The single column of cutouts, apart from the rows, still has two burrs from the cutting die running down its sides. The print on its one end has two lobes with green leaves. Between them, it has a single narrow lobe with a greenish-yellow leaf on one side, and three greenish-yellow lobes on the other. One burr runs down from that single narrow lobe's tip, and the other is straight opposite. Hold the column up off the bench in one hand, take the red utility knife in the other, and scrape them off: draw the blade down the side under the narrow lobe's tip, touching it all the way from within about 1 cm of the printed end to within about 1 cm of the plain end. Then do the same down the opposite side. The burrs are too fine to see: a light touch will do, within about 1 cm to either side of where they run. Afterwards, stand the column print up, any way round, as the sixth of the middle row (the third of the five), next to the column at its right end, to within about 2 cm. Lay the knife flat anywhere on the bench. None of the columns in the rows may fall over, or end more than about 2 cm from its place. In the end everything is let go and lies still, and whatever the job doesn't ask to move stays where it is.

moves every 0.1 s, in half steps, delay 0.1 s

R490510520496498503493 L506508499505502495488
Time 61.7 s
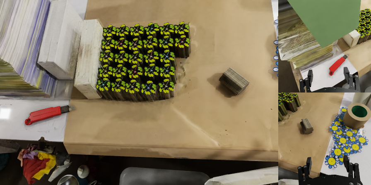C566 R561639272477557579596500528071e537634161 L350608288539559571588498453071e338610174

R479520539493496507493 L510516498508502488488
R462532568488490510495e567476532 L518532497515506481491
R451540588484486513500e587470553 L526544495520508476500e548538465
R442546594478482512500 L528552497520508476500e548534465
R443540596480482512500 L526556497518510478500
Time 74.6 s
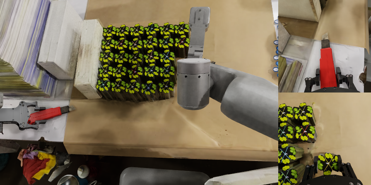C566 R502662328506583555599500489042e565594247 L376675301571569515521500402037e320599219

hold
hold
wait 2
R499480496502496500490 L504482491499496496490
R499458494502490502490 L508464480497492493490
R489418494511476504490 L520446466494478479490
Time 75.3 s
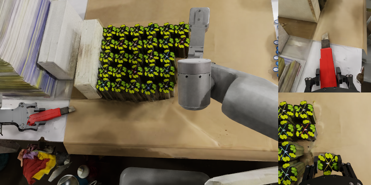C566 R502660326503584555600500493042e566593245 L377672298573567515523497403037e322602213

R482392493517466505490 L528440452492466467490
R470396491520462507490 L533450449488462459490
R462410491520460507490 L537460457486466458490e535524406
R446432486520458507490e513510463 L537470469486470456490e528510434
R438444485520458507490e509514474 L536480475486472456490
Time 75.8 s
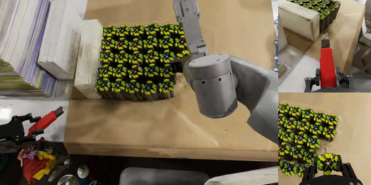C566 R492639323477574563595504529042e571590235 L386660288585542533545476414037e328612192

R425468477516458507490 L540484486483476452490
R418476477516458507490 L544484494483480450490
R409482472516458507490 L541484502483486450490
R405486471516458507490 L540484507480488449490
R400486468516458507490 L541484511480490449490
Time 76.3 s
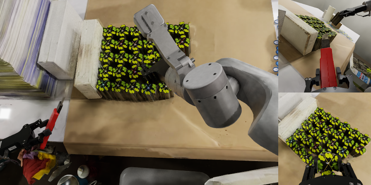C566 R470633316449564558577504564042e571593235 L396655287590509543540443428037e332618186

R402486465516460507490e486526535 L540484509478494449490
R403484459516460507490e485528537 L540482507475498452490e505530517
R406484455512460508490 L540482505473502452490e507530515
R412476453511462506490 L538482497471504455490
R418468454513466506490 L535480493469506455490
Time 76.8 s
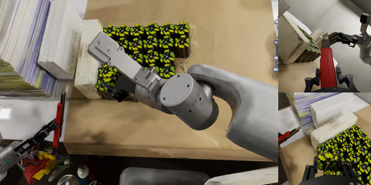C566 R447630306427554542550499587042e567597242 L406650288586480547510417446037e334626189

R436464461513472506490 L528482489473506462490
R451466466511476506490e488512521 L524486487478506470490
R469472477509484504490e492512514 L516490489484504481490
R481482483505490503490 L511492492490504488490
R490488492 L505496495495502493490
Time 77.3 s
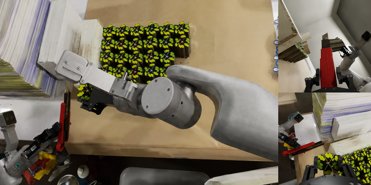C566 R436624298419549532534494594042e565598248 L411647286582469548488409461037e337629189

R496492499 L504500497
R498492500 L500498500
R498492502
R498492502
R498492502
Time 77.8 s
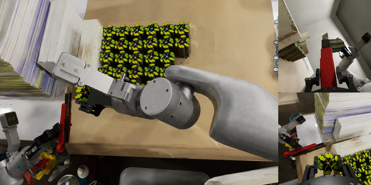C566 R435623297418548532533494594042e564598248 L411647286582469548487408462037e337629188

R498496502
hold
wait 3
L513514493
L526528487
L550542474
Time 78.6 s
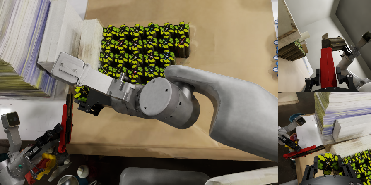C566 R435623298418548532533493594042e564598248 L414649284582469547486408463037e338631188

L569546467
L580518461
L580488461
L568448463
L555426469e515482461
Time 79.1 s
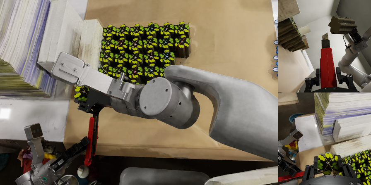C566 R435623298418548532533493594042e564598248 L434648274582469547487408463037e344634182

L537428479e512482467
L524440485
L501464496
L485478505
L479488508
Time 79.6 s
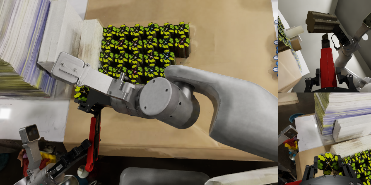C566 R435623298418548532533493594042e564598248 L436637273582468548486408462037e345630178

L479488508
L481502508
L483514507
L483522509
L483524509
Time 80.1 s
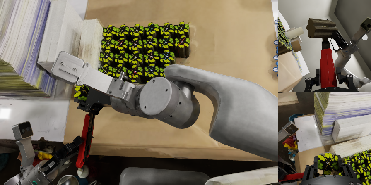C566 R435622298418548532533493594042e564598248 L431639275582468548486408462037e343629179

L483524509
L483524509
L485524509
L485524509
L485526509
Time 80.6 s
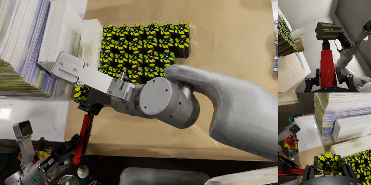C566 R435623298418548532533493594042e564598248 L427643277582468548486409462037e343631181

L485526509
L485526507
L487524507
L487524507
L487524508
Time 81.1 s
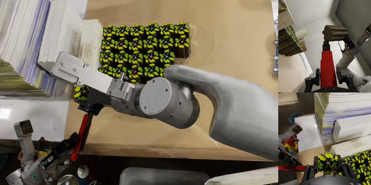C566 R435623298418548532533493594042e564598248 L423649279582468548486409462037e343633183

L487530508e508516509
L487532507
R500500500500500498490 L476530513506502509490
R500500500501500496490 L467528520514504520490
R500498500503500493490 L445510535523504534490
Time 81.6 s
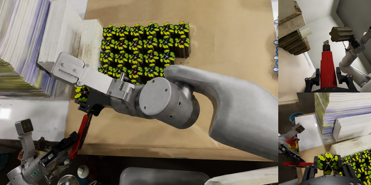C566 R435623298419549532533493594042e564598249 L418655282585471545491409458037e341633187

R500500500503500493490 L431494543526502542490
R500500498503500493490 L434464539531502545490
R500500498502498491490 L447446530531502547490
R500498498502498491490 L474426513531502545490
R500498502505500493490 L492418501528502542490
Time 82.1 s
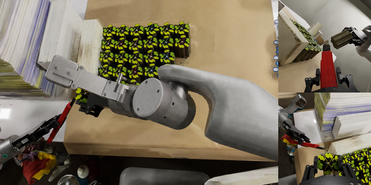C566 R435624297422554532531489594042e563597250 L405645291592495539523426437037e333624191

R500498502505500493490 L512418486523502536490e507474462
R500500500503500493490 L521418482520500533490e515488461
L521436482514500522490
R500498500501500496490 L516456487511500514490
L507480495505500507490
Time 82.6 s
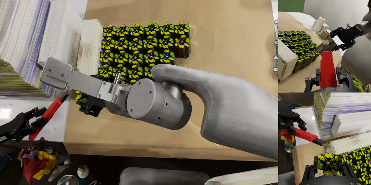C566 R436624297424556533531487594042e562595252 L408628287592511539538444427037e334619185

L502494498
hold
hold
hold
hold
hold
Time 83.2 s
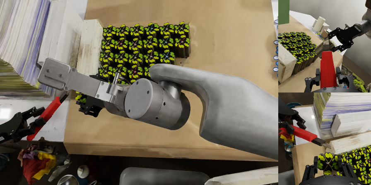C566 R436624297425557533531486594042e562595252 L409627287592512539538445426037e334619184

L509504496
L517508493
L522508490
L523508492
L513514495
L507520497
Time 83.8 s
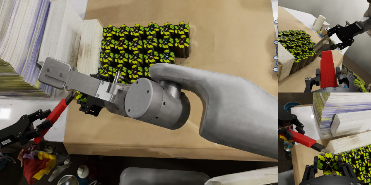C566 R436624298425557534531486594042e562595252 L412630285591512539539445426037e335619183

L500524502
L497528505
L497528505
L499526504
L499526504
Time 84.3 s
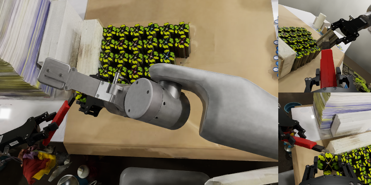C566 R436624297425557533531486594042e562595252 L412637286591512539538444426037e334619184

L497526507
L497526507
L497526507
L499526504
L499526504
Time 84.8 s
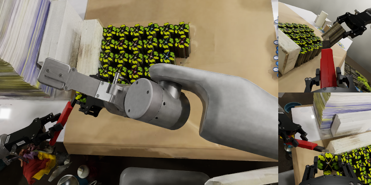C566 R436624297425557533531486594042e562595252 L411644287591512539538444426037e333620186

L497526505
L497526507
L495526507
L493526507
L495516507
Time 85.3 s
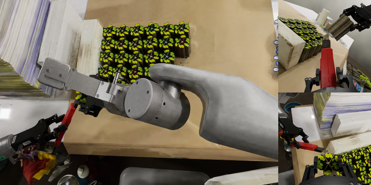C566 R436624297425557533531486594042e562595252 L410651288591512539538444426037e332621189

L499504504
hold
hold
hold
R514508510500504498490 L491508506503502506490
R528516519497508494490 L480518512504502511490
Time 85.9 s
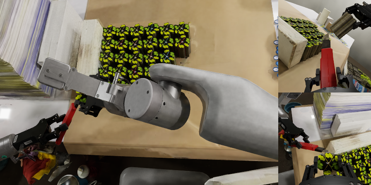C566 R436624298425557534531486594042e562595251 L409652289592513538539445426037e331620190

R560528536494518489490 L476520513508504519490
R585534549491524485490 L479516510511506524490
R599528553491528485490 L485514507511506526490
R603522548492526487490 L489514506509506527490
R606518545492524487490 L491512504509508527490
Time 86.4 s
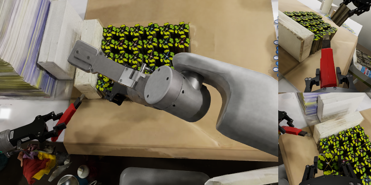C566 R455630307439567541546488588042e567594244 L404657291589529536545460420037e329618193

R608516545490526490490e521504457 L490512502509508527490
R608512543490526492490e517504460 L489514504509508527490
R607514541490524492490 L489514504507506529490
R606518543488524492490 L483516507508508531490
R604522544487526494490 L481516508510508531490
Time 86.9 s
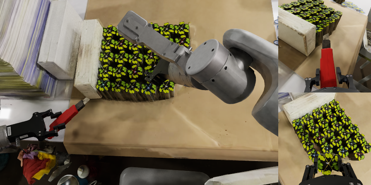C566 R481634317453576546562491578042e570594236 L401661293581548533547479414037e327614196

R588542549485524495490 L478518510510508533490
R575562551483524497490 L476520511509510535490
R542570539484518499490 L479518510507508527490
R517568527488512500490 L487514508506506519490
R501552516492506500490 L493510503502504512490
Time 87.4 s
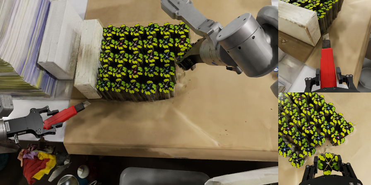C566 R495646328462582544574498567042e570595236 L396665295569564532544498410037e324610200

R500540510494504499490 L496506503501502508490
R501520504 L498504500
R502510500e498490502
R502504500e500490500
R505498503
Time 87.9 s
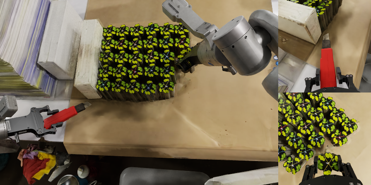C566 R494652329463583542575500566042e569596239 L395666296568566532543500410037e324609201

R505500503
R504500501
R504502501
hold
hold
hold
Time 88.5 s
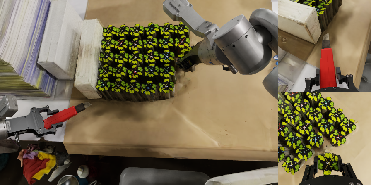C566 R495651329463583542575500566042e569596239 L395666296567567532543500410037e324609201

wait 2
R497510505 L500508500
R495518507 L500514500
R488534512 L500524498
R487544517 L500530500
R486542513 L502528500
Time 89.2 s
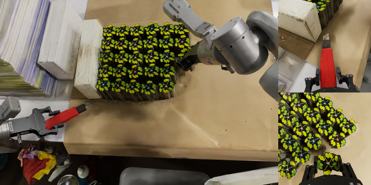C566 R494656332464583543575499566042e568597241 L395670296567567532543500410037e324609202

R487534508 L502522500
R491522506 L502514500
R493516503 L500510500
R494510503e497490507
R496506501e499490504
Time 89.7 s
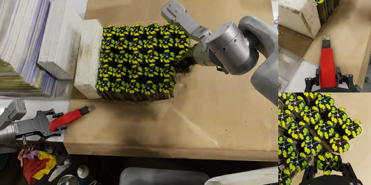C566 R492662333463583542575500566042e567598244 L395674295567567532543500410037e323608203

R498496502
hold
hold
hold
R498500500500500502514 L500498500500500500514
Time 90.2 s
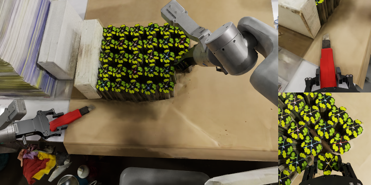C566 R492662333464583542575500566042e567597244 L395674295567567532543500410037e323608203

R498500500500500502507 L500498500500500500511
R500500500500500500505 L500500500500500500509
hold
hold
hold
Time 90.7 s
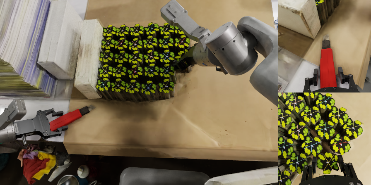C566 R492662334463583542575500566049e567597244 L395674295567567532543500410047e323608203

hold
R500490500 L500490500
R500482500 L500480500
R500464500 L500468500
R500454500 L500458500
R500456502 L500464500
R498468502 L498472500
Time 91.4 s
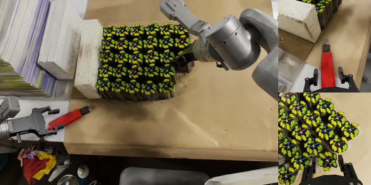C566 R492654334463583542575500566049e567596244 L395666296568567532542500409047e324609202

R498482500 L498486498
R498492500 L500496500
hold
hold
hold
hold
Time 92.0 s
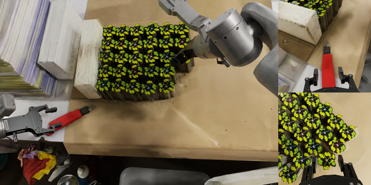C566 R492652334463583542575500566049e567595244 L395664296567566532543500410047e324609201

hold
hold
hold
hold
hold
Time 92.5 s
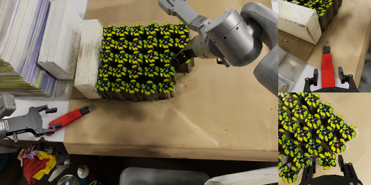C566 R492652334463583542575500566048e567595244 L395665296567567532543500410047e324609201

hold
hold
hold
hold
hold
